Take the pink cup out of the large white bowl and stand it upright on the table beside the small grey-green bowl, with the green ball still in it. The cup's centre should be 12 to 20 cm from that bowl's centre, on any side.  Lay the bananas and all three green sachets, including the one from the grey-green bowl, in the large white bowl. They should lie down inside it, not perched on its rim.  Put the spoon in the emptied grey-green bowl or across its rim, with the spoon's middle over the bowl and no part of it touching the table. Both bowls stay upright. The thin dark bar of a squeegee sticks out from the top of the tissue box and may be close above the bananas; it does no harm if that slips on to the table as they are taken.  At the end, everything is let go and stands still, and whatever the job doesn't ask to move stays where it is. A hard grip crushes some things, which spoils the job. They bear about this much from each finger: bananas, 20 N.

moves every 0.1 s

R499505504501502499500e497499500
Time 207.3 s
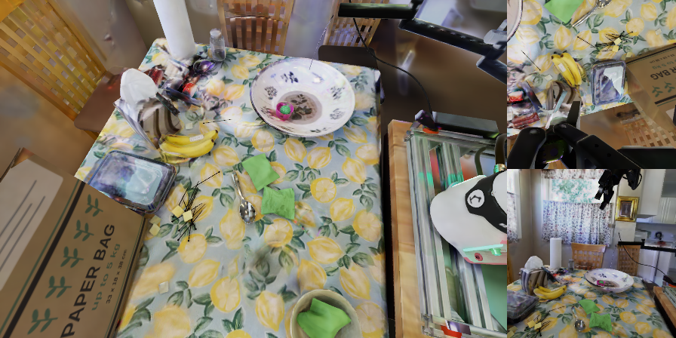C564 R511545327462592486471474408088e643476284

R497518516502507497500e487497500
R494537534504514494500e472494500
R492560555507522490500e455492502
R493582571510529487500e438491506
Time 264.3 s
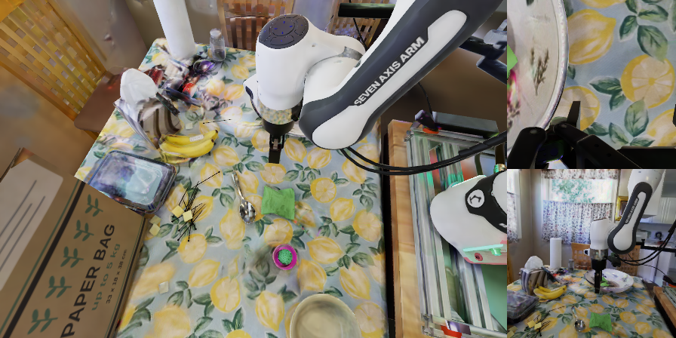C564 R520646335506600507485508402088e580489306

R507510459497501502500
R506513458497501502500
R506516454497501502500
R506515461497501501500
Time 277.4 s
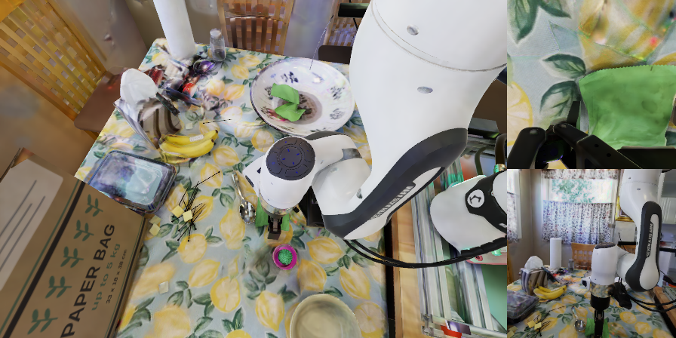C564 R517668295501600504490504401088e561502291

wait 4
R501500500
R501501500
R501502500
R501503500
R501503500
R501503500
R501503500
R501503500
R501503500
R501503500
R501503500
R501503500
R501503500
R501503500
R501503500
R501503500
R501503500
R501501500
R501500500
R501499500500500499494
R501499500500500499494
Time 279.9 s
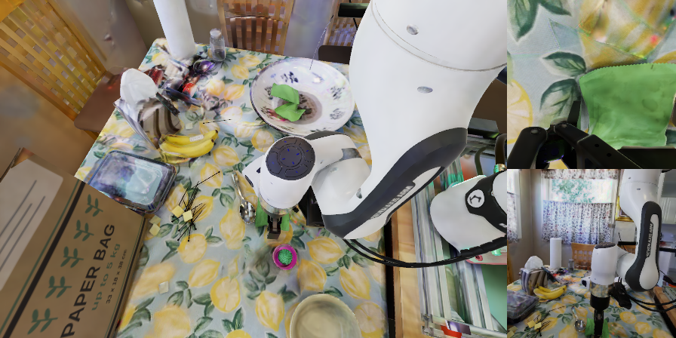C564 R517668295500600504491504401085e561502291

R501499500500500499460
R503498501500501499460
R504498501500501499460
R504498501500501499460
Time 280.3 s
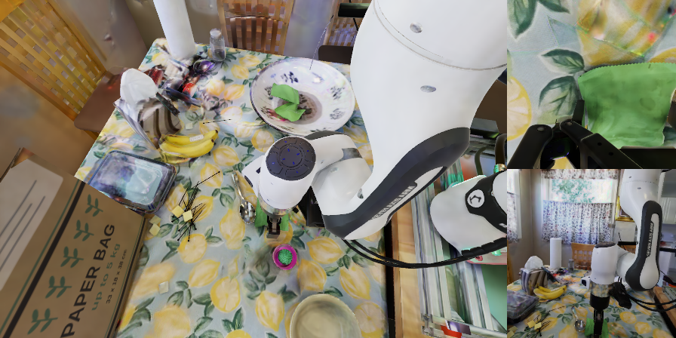C564 R517667295500600504491504400081e561502291

R510493498500501499460
R516487494
R519476496
R520465498
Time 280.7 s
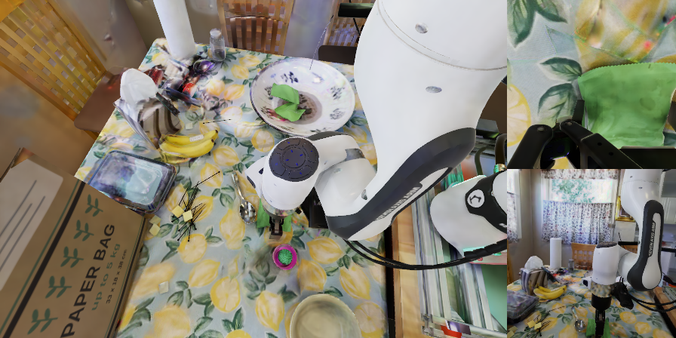C564 R519667294500600504490504401081e562500291

R515458507
R511453514
R511461514
R511471510
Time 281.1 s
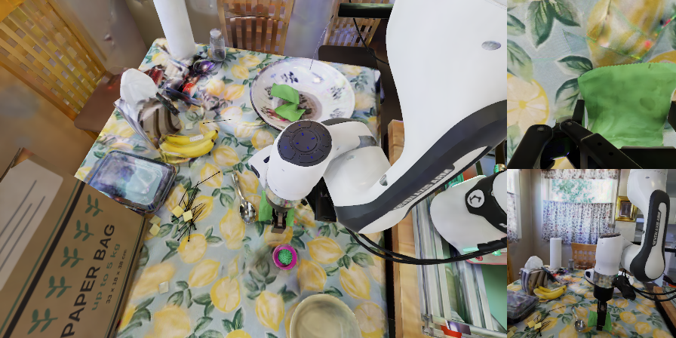C564 R519659297498600504488504401081e568495292

R511480504500498497490
R511486500500497497490
R510488499500497497490
R509488500500497497490
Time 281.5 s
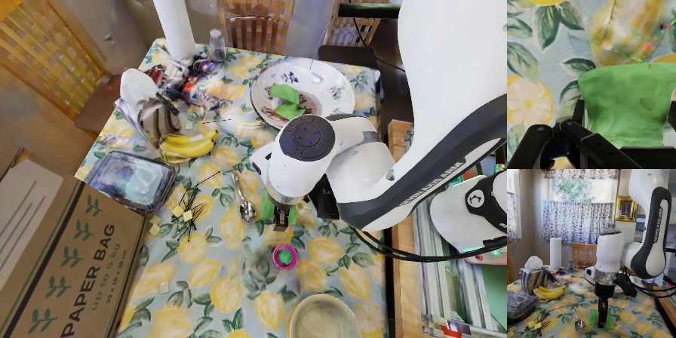C564 R521657297500600504489504401081e570493292

R507488502
R504489502
R503493501
R501497500
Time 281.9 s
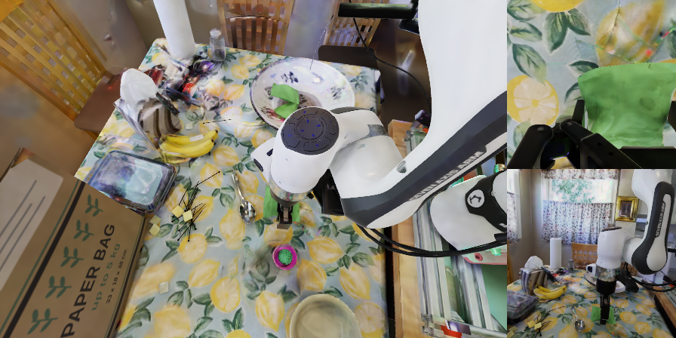C564 R522654297501600505491505401081e573490293

hold
R499503499
R499504499
R499503499
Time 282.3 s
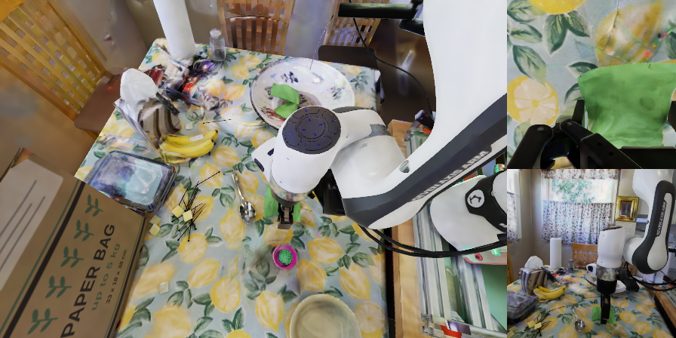C564 R522654297501600504491504401081e574490293

R499503499
R499503499
R499503499
R499503500
R498503500
R498502500
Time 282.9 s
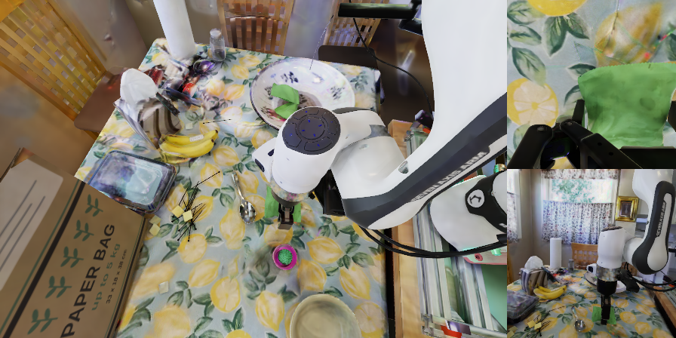C564 R523654297502600504491504401081e574490293

R497502500
R496501500
R496501500
R497500500
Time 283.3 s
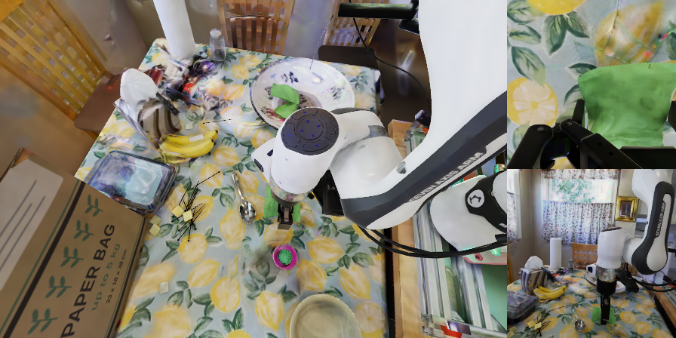C564 R522655297501600504491504401081e573490293

hold
hold
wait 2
R500495514501499500490
R500490528501498500490
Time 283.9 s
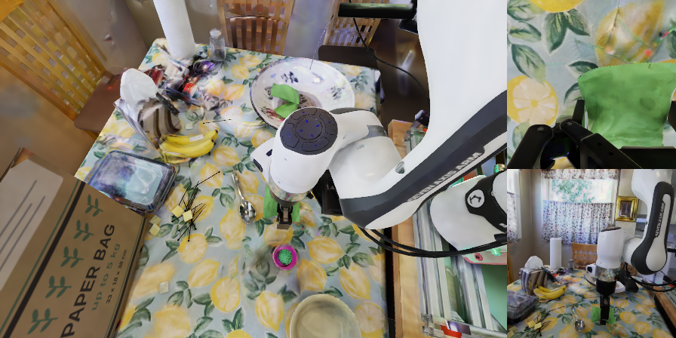C564 R522654298501600504491504400081e573490293

R500491528
R501486538502498499490
R502482542502498499490
R503478547502497498490
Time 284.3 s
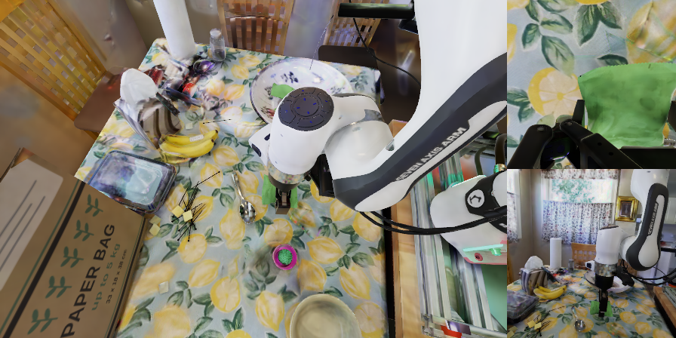C564 R521653308501600505494505400081e575490297

R504480538502498498490
R504479537502498498490
R505479537502497498490
R504478542502496497490
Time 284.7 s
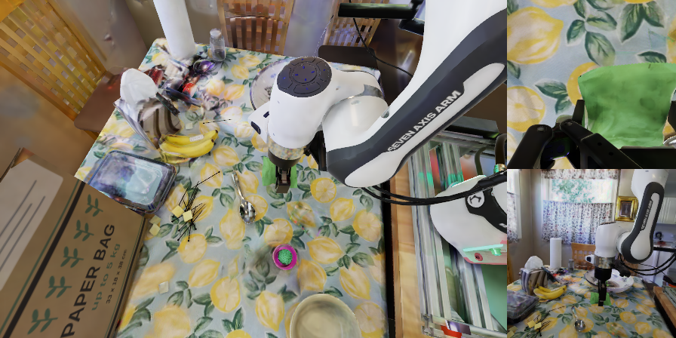C564 R521649319501600507497507400081e578488301

R505481534501498498490
R504480536501498498490
R505479537501497498490
R504478542502497497490
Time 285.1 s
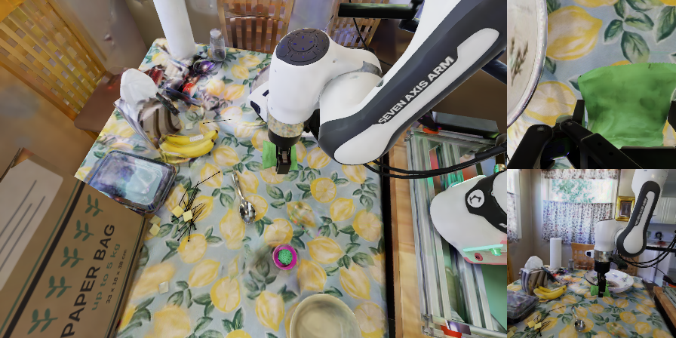C564 R521645330502600508500508400081e582487304

R504481533501498497490
R504482535501498497490
R504484538501497497490
R504484544501497497490
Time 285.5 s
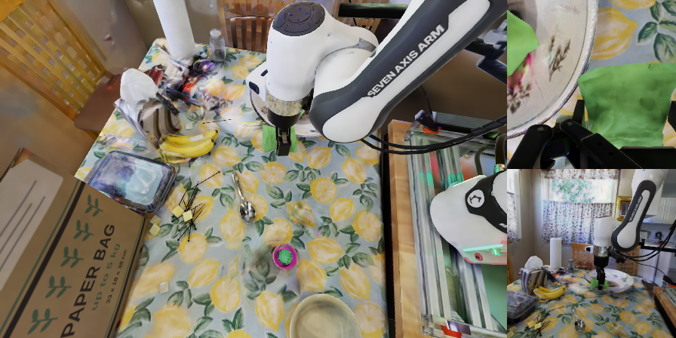C564 R522642341503600510503509400081e584486306

R505486535501498498490
R505490537501498498490
R505494539501497497490
R504497546501497497490
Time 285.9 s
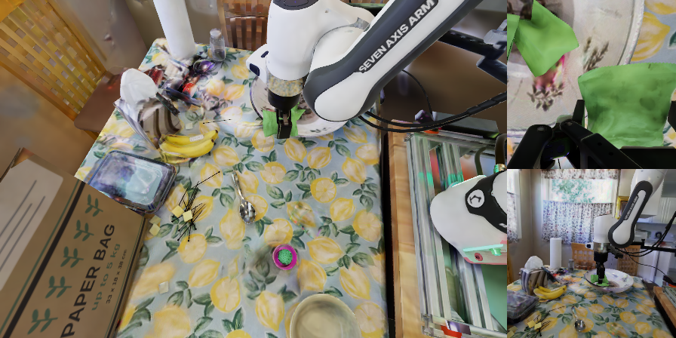C564 R522639352503599511506511401081e585487309

R503499537501498497490
R503505540501498497490
R503510542501497497490
R503513548501497497490
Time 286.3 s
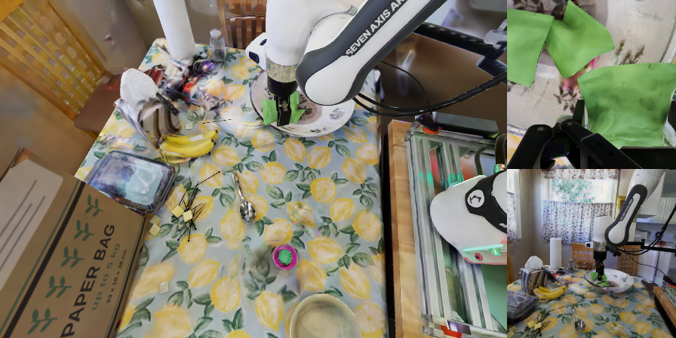C564 R522640363504599512509512401081e584489313

R503511540501498497490
R503514542501498497490
R503516543501497497490
R502518547502497496490
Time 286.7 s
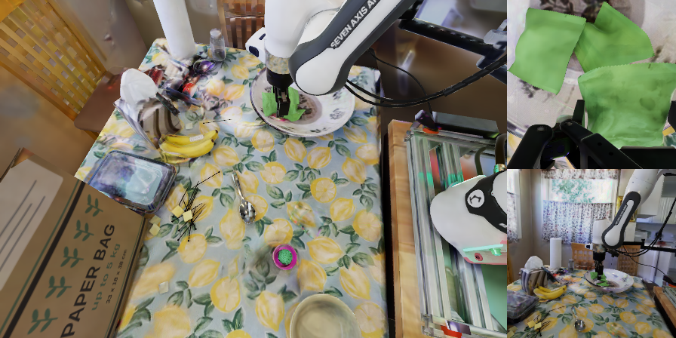C564 R523644373504599513512512401081e582493319

R503514539502497497490
R503521537501498497490
R503528535501498497490
R503526531
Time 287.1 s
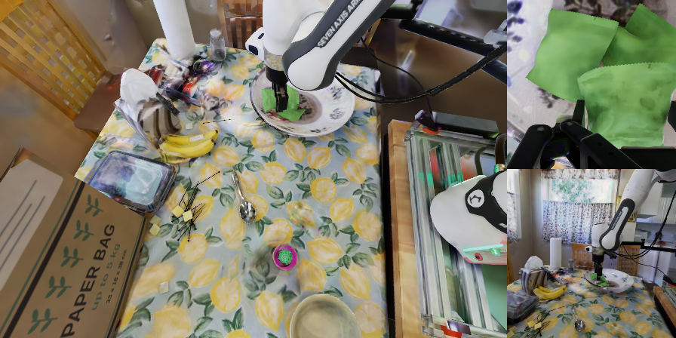C564 R523649382505599513513512402081e579499324

R503526525
R503523519
R502515515
R501508512
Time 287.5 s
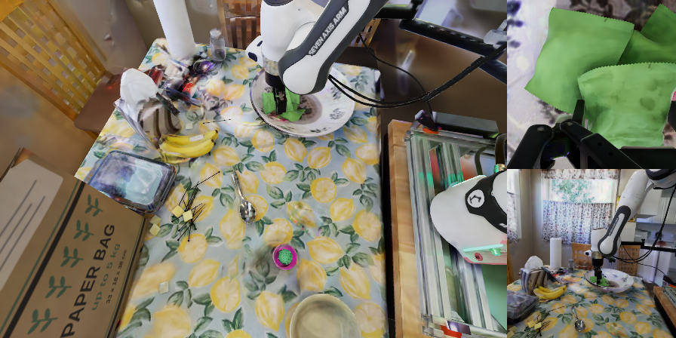C564 R524656385507599512514511402081e576504328

R501502511502499501514
R501500510502499501508
R501500509502499501508
R502500509
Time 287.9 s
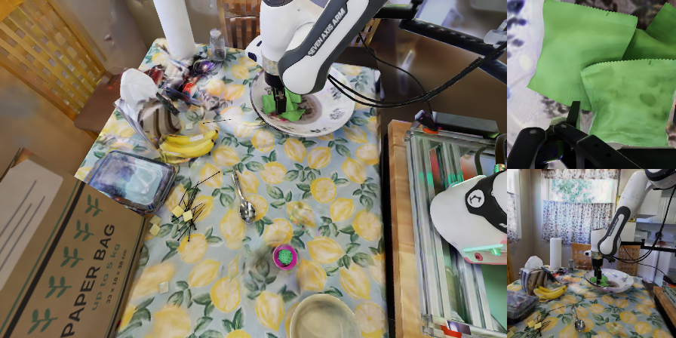C564 R523656386507599513514512402088e576505328

R502501508
R502501505
R501501503
hold
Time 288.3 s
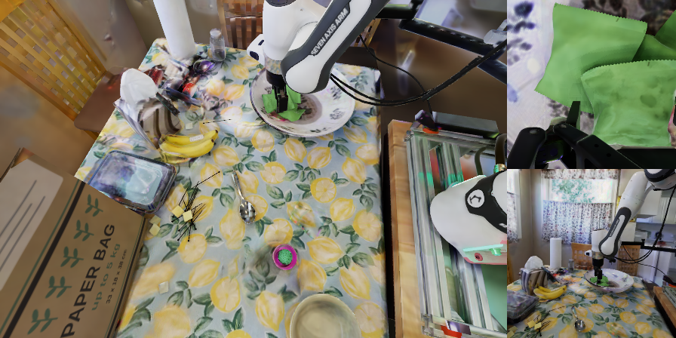C564 R524657388506599514515513402088e577505329

hold
hold
hold
R497487495
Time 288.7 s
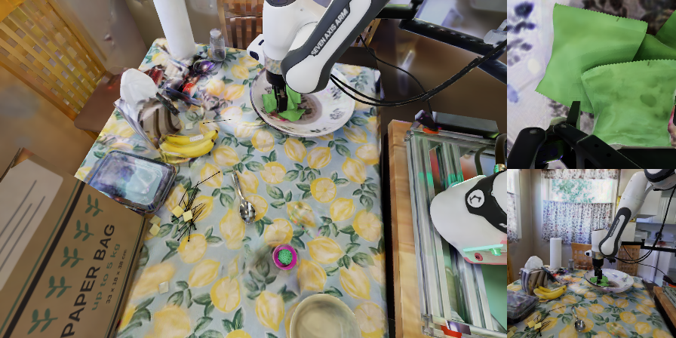C564 R524657388506599514515513402088e577505329

R495475492
R488461484
R484449477
R486450473
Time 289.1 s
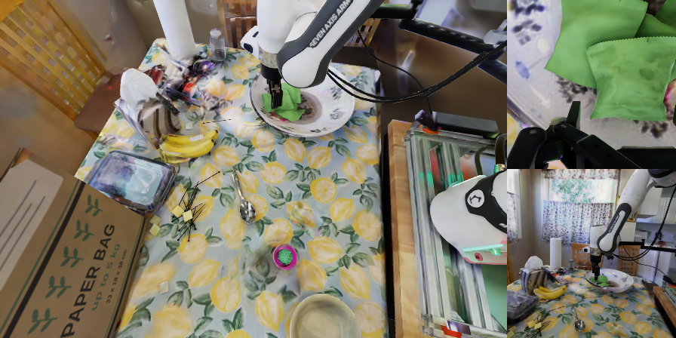C564 R518649387504599516515515402088e578502327

R490455472499501497500
R499469476498501497500
R506482481498502497500
R511491485497502497500
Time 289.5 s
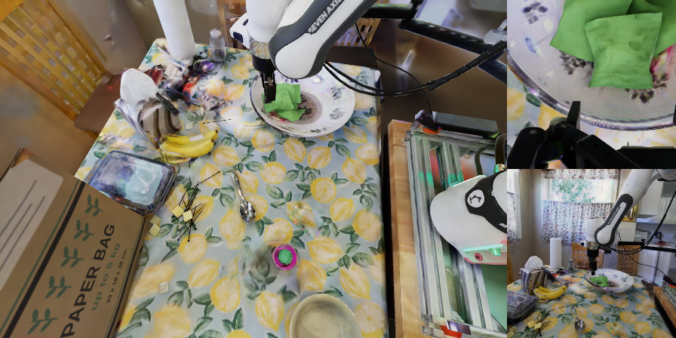C564 R514641384504598517515516403088e580497322

R512495487497502497500
R512495488497501497500
R511494488497501497500
R508494490498501498500
